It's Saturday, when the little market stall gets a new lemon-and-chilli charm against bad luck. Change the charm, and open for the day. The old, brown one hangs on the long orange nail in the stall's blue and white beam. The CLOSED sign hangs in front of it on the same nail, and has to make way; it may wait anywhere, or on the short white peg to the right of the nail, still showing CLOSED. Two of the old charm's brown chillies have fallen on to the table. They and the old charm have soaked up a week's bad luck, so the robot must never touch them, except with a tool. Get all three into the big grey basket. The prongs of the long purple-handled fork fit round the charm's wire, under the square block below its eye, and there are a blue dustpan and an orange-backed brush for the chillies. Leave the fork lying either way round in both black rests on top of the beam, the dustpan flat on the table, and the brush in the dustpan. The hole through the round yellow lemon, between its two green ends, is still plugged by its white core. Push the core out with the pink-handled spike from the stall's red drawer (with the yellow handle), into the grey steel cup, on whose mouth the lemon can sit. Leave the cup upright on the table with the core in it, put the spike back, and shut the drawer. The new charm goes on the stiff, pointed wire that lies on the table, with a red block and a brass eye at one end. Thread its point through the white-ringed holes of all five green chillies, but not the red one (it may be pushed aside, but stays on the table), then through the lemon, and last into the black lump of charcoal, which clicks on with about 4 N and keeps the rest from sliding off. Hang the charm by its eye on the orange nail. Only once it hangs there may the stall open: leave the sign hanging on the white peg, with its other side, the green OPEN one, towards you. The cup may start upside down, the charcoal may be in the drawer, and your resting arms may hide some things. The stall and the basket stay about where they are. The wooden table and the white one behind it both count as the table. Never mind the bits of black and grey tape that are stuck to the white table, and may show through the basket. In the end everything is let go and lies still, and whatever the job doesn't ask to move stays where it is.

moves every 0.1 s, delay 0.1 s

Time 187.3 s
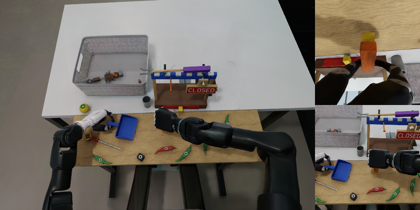C563 R496695330505586550401499512021e575645287 L438706331556582491518499598015e405683250

L496507499
L497504498
L498502499
L498501499
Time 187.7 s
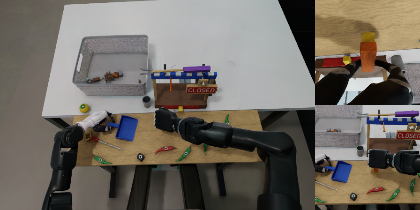C563 R496695330505586550401499512021e575645287 L438708331556582491517499599015e405683249

L498501499
L498502499
L498501499
L498501499
L499501499
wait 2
L500501500499500499528
L500501500499500499528
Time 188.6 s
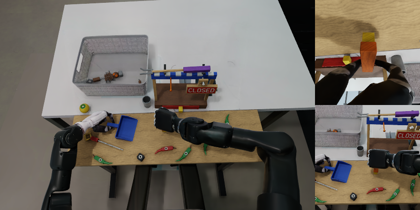C563 R496695330505586550401499512021e575645287 L437708331556582491517499599016e404683249

L500500500500500500516
L501498500500500500505
hold
hold
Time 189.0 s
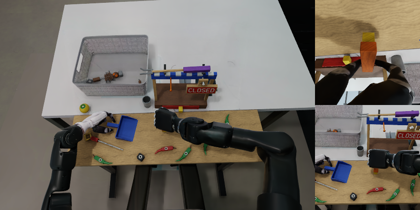C563 R496695330505586550401499512021e575645287 L437709331557582491517500599033e404684249

hold
hold
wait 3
R485500501500498500490 L500490501
R470499502500497500490 L499480501
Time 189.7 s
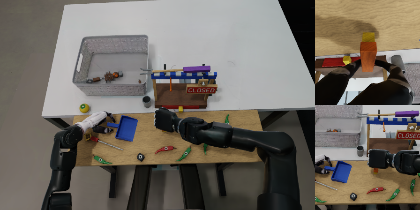C563 R496695331506586550401500512021e574645288 L437709330557582490516501599033e404683249

R459498501500496500490 L498474503
R468498499500496501490 L498480503
R470498499501497501490 L488487510502496501512
R467499499501497500490 L477491515501492502512
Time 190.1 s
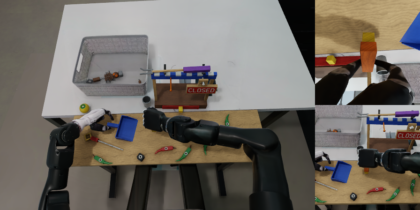C563 R485694331503586550400499508021e565646290 L437702331556582490516501599036e403681251

R460498498500496500490 L471490519501490502507
R469497497500497500490 L479491515501494502500
R469498497501497500490 L479493516501494502512
R465500496500497500490 L473493520501491502512
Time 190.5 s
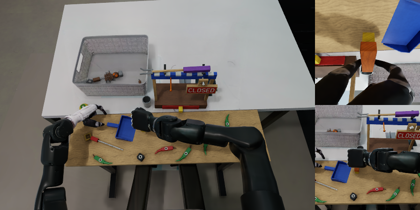C563 R473694331501586551400499505021e555646292 L428700336555583495506502600045e401678253

R460500496500496500490 L468492522501489502507
R468498494500496500490 L478493516501493502500
R474504495 L478493516501493502512
R477510497500498500490 L475494519501492502512
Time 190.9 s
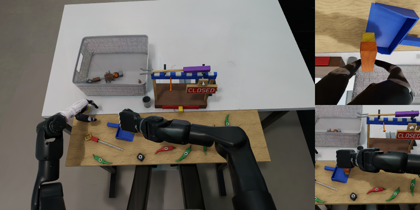C563 R461694330500586551400499501021e544646292 L419698342554584501495502600055e399674256

R478513497 L474493519501491502507
R479511495499498499490e478499498 L478492516502493502500
R487507496e486495500 L488494510502496501500
R494505499 L490498508501497501509
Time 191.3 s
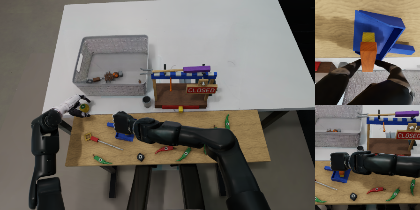C563 R455699329500587549400500499021e537647291 L410697348552585506485502599062e399671260

R497506501 L489501509501497501509e506499507
R499508501 L489501509501497502505e507499507
R500508500 L495500507501498500500
R499508499 L499501506501499500500
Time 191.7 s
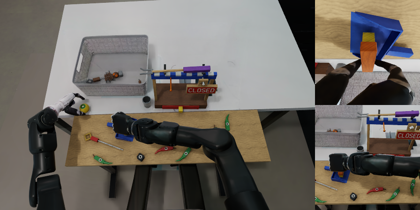C563 R454700329500587550400500499021e535647291 L405697350549586509480501598068e400670261

R499508499 L497501506501498500500
R499508500 L496500506
R499507499 L496500507501498501500
R499506499 L497500506
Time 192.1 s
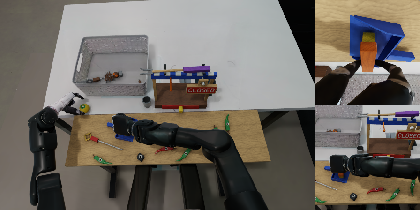C563 R454703329500587550400500499021e535648290 L403698351549586510478502597068e400669262

R499504499 L500499504
R500502500 L501499502
L501499502
L501500502
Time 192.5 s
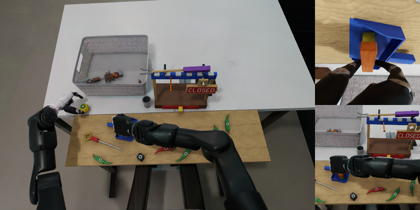C563 R454704329500587550400500499021e535649290 L402698352549587511476501597068e400668263

L501500502
L502499501
hold
hold
hold
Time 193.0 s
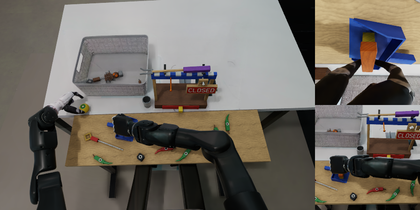C563 R454704329500587550400500499021e535649290 L402698353549587511476501597068e401669263

hold
R499500500500500500520
R499500500500500500520
R500500499500500500511
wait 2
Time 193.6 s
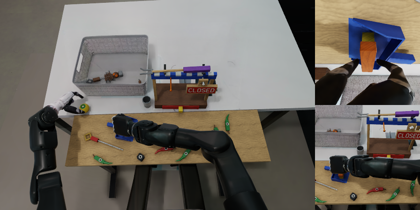C563 R453704329499587550400500499031e535649290 L402698353549587511477501597069e401669263

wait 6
R502485504501502501500
R505470508501505501500
R513474520502511502507
R519482531505516504507
R514493520503511502500
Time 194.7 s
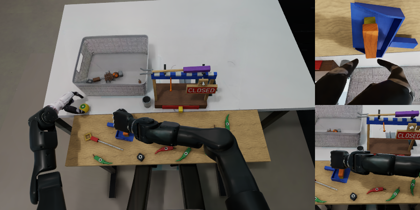C563 R456696333503585552401497510034e536647291 L402698353549587511477501597069e401669263

R515498518502512502505
R519497525502516503505
R513499517501511502500
R514499518502512502506
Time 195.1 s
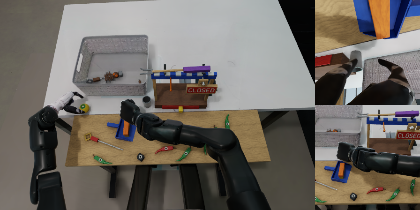C563 R463695342510584554404494528037e538648291 L402698353549587511477500597069e401669263

R518498524503516503506
R514499518501511502500e498512495
R511499515501510501506e496513494
R511502514500511503506
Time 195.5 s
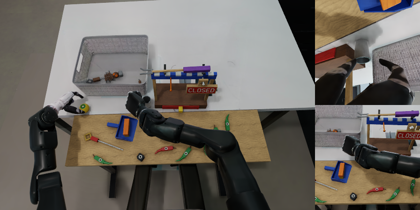C563 R469693350517581556410490543040e538650290 L402698353549587511477500597069e401669263

R510502513500511503500
R508500511501508501500
R505501509501506501505
R505503508501505501505e494511494
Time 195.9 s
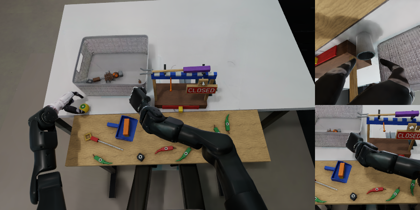C563 R473693355522581554417487554043e536652289 L402698353549587511477500597069e401669263

R505504507501504501500e494513493
R503509502498504502500
R503508502499504501500
R503504504500504500500
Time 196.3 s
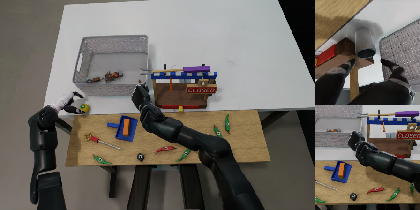C563 R475694358525581554421485559044e534656287 L402698353549587511477500597069e401669263

R503504505500504501500
R502502504e494508495
R500501502e496508495
R499504498
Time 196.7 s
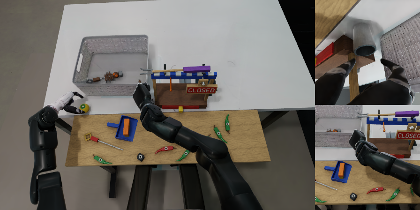C563 R476694360526580554424483562044e532657286 L402698353549587511477500597069e401669263

R499503498
hold
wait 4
R500507500 L499509500
R500511500 L498516500
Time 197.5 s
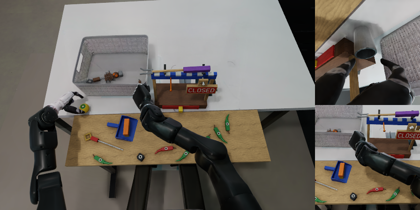C563 R476695360526581553424484562044e532658285 L402698353548587512477500597069e401669263

R500513499 L499518499
R499508499 L500512498
R499506499 L500510499
R499506500 L500509500
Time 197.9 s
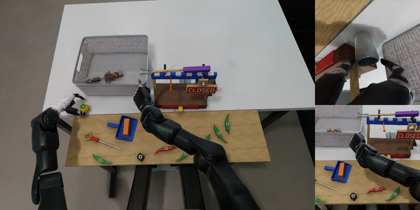C563 R476699360526581552424484563044e531660284 L402703353549587512476500597069e401669263

R500506500e496508494 L501510499
R500506499e496508494 L501510499
R498509497 L500510499
R499508498 L500510499
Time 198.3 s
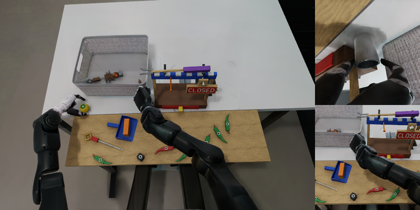C563 R476701360526581553424484563044e530661283 L402706353549586512476500597069e402670263

R500505500 L500508499
R500502500500500499460 L501505499500500500460
R500500500500500499460 L500503499500500500460
R499499500500499500468 L500502499500500500460
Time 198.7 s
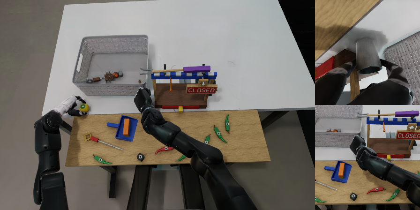C563 R476703360526581553424484563036e529662282 L402708353549586512476500597046e402670263

R499499500500499500468 L500502500500500500461
R499499500500500500468 L500502500500500500461
L500502500500500500461
hold
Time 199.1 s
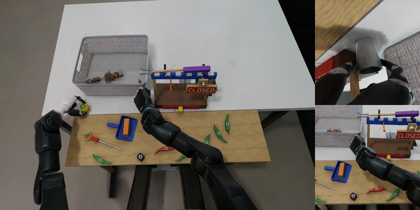C563 R476703360526581553424484563036e529662282 L402708353549586512476499597044e402670263

hold
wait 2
R501492488
R501483477
R501486469
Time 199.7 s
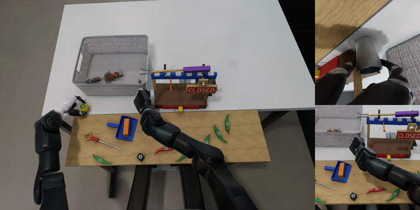C563 R476702356527581551423486563036e531663282 L402708353549586513476499597044e402670263

R505494467
R506499471e514524485
R505502473e509525482
R503504473
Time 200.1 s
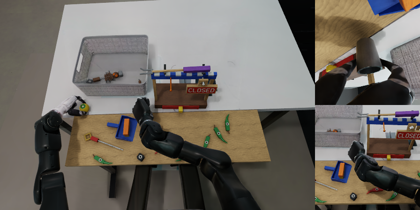C563 R477698344528580553423485562036e537669279 L402708353549586513476499597044e402670263

R502503476
R502500482
R502499488e500514488
R502503494e498514486
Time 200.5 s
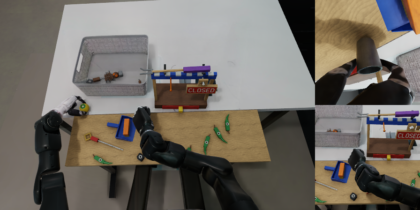C563 R477699335527581552423486562036e539675275 L402708353549586513476499597044e402670263

R502508495
R499509494
R500507497
R499506498
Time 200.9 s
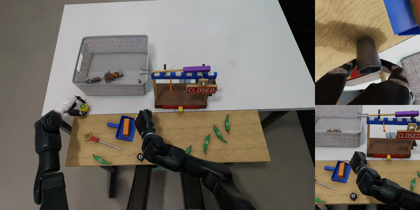C563 R478702333527581551423486563036e539679271 L402708353549586513476499597044e402670263

R500506498e497508491
R500504499e496507491
R499503499
R499502499
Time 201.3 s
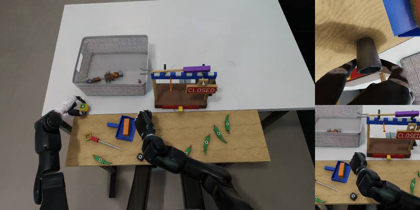C563 R478703333527581553423485563036e539680269 L402708353549586513476499597044e402670263

hold
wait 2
R500501499500500500526
R500501499500500500526
R500501499500500500517
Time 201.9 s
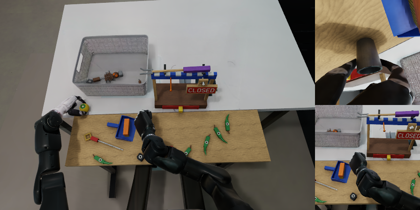C563 R478703333526581553424484563043e538681269 L402708353549586513476499597044e402670263

R501500500500500500505
hold
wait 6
R500485500
R500470500
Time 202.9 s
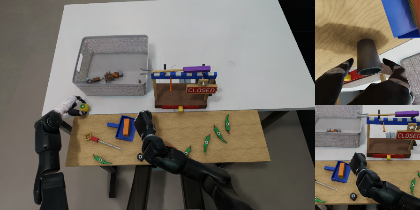C563 R478703332527581552423485563052e539680269 L402708353549586513476499597044e402670263

R508468507504495499500
R519473514508490497500
R529488515508490495493 L506487497499502500490
R532498514507490494493 L512473496499504500490
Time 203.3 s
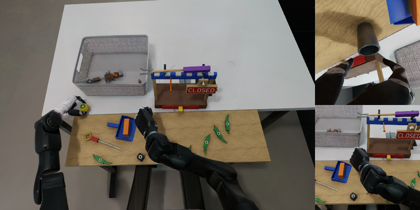C563 R481694334523578558417484554052e545678272 L402708353549586512476500597044e402671263

R528503511506491495500 L513465498502505500490
R528505509505492495494 L520470498503507500490
R527507506504491494495 L528478495503509500490
R527508505505491494500 L534483493503510500490
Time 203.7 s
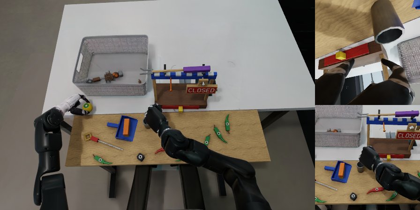C563 R490694338518571568410485540047e558676274 L410700350549587506484502599044e402671262

R520505504503495496500 L524489495502507500490
R520506504503495496495 L525489495501508499490
R520505504504492496495 L530487493501509499490
R525508503504491494500e532485501 L537485492502511499490
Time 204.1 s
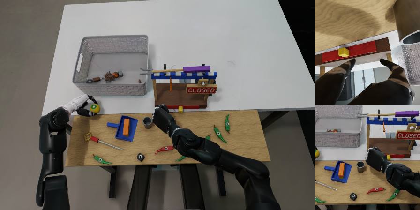C563 R496696339513567573405488529042e568673273 L420698347549587501495502600044e404673261

R522506504503495496500e524485502 L526488495502508499490
R522504505503495496500 L525488495502507499490
R521501506505492496500 L531487493502509499490
R524504506505491494500 L538485492502511499490
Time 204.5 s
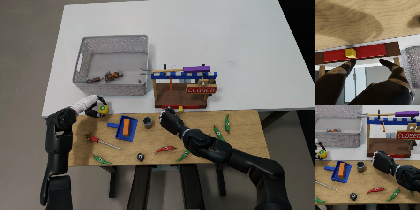C563 R503699339508563577402492517041e577669273 L431696344549587496507501600044e406675262

R522504506503496495500 L527488495502508499490
R518505508503496496500 L526487495502508499490
R516506510503494496500 L531486493502510499490
R518509512503494496500e510487503 L538483492502511499490
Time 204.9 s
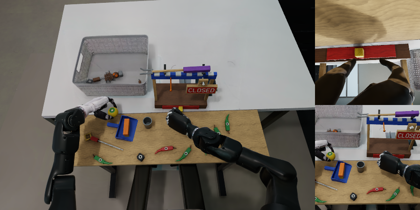C563 R509701340503559580400496507041e584666272 L442695341549587489518502598044e409676262

R515504511503497497500 L527485496502508499490e500494506
R509499507 L527485496503508499490e498492507
R502496504 L528485495503509500490
R499497502 L532482494503510500490
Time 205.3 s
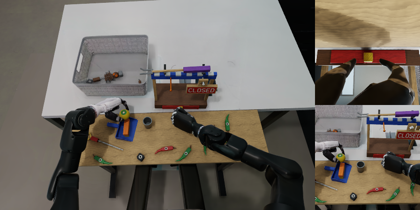C563 R514704343502558581400500503041e586663272 L454693337548586483530502595044e411675264

R499497502 L524485496503507500490
R500497502 L527486495502508499490
R500497502 L528486494501509499490e503491510
L529485494502509499490e502489510
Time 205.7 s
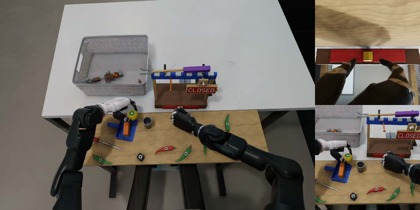C563 R514704343502557582400500503041e586663272 L464691335546586478540502592044e414674267

L521486497503507500490
L515486499503505499490
L513492499503504499490
L512497498502504499490
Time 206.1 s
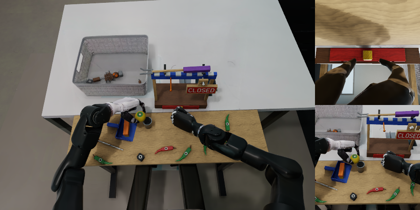C563 R514703343502557582400500502041e586663272 L471690333544586475547502588044e416672269

L510498499502503499490e497496502
L508498500502502499490e495495502
L504498500502502500490
L502496501
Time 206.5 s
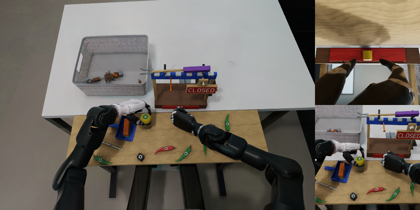C563 R514703343502557582400500502041e586663272 L476692331543586473551501586044e416672270

L504496501502502499490
L504496501
L502495501
L502493501
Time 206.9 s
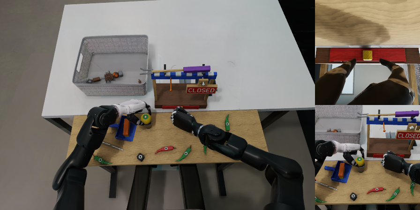C563 R514703343502557582400500502041e586663272 L476693332543586473551501586044e417672270

L501492501
L501492501
L500494501
L500496501
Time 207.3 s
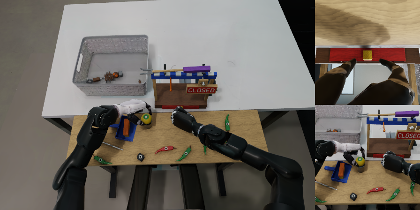C563 R514703343502557582400500502041e586663272 L477692331543586473552501586044e417672270

L500498500
hold
hold
hold
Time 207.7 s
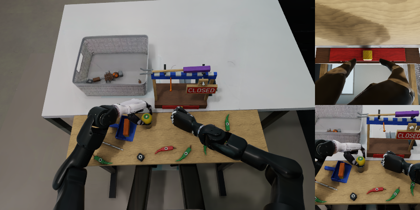C563 R514703343502557582400500502041e586663272 L477692331543586474552500585044e417672270

hold
L499504501
L499507502
L499509502
L500507501
L500508500
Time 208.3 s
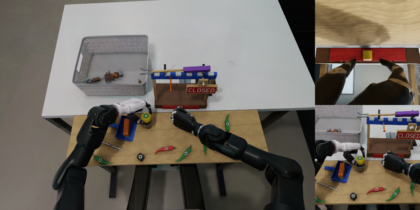C563 R514703343502557582400500502041e586663272 L477693333543587475552499585044e417672270

L500509500
L500511499
L501508499
L501506498
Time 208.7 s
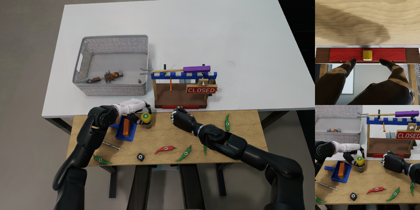C563 R514703343502557582400500502041e586663272 L476694333544587475552498585044e417673270

L500506498
L500506498e498499500
L500506498
L499506498
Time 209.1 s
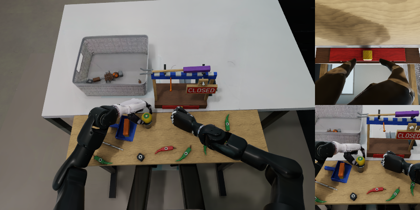C563 R514703343502557582400500502041e586663272 L477695333544586476552497585044e417673270

L498503500
L499502499
hold
hold
hold
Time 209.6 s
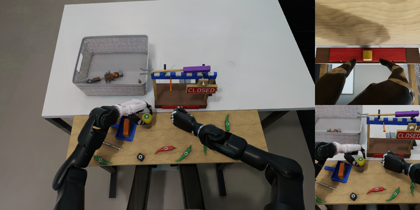C563 R514703343502557582400500502041e586663272 L477695333544586475552498585044e417673270

hold
L500501499499500501526
L500501500499500501526
L500501500500500500517
L500497502501500499505
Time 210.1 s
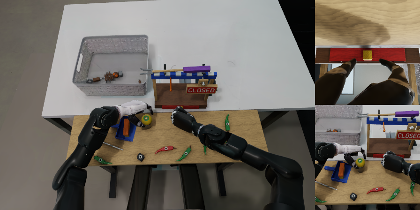C563 R514703343502557582400500502041e586663273 L477697332543586473552500585059e416673270

L501497501
L501496501
L501497501
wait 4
R500508510 L500485500
R500515520 L500470500
R500512516 L500473502
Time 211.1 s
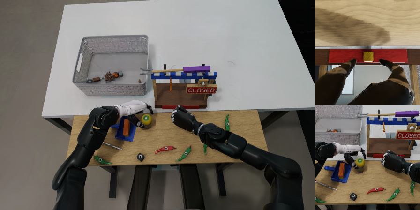C563 R515705346502557582400500502041e585663273 L477694332543586473552501585061e416672270

R498504506 L485482502503498503496
R497500501 L471489498504497505500
R498500500 L472494499503497505500
L469504497502496506494
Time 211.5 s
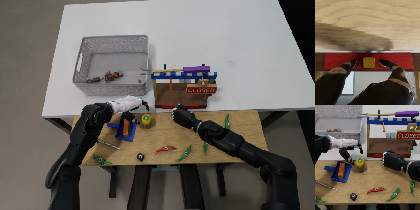C563 R515707349502557582400500503041e582664274 L472686332541589478551498586061e411669270

L466511494503496506495
L462515492503496507500e471499481
L471512494501497505500e477497486
R499500500500500500461 L471511493502497506493
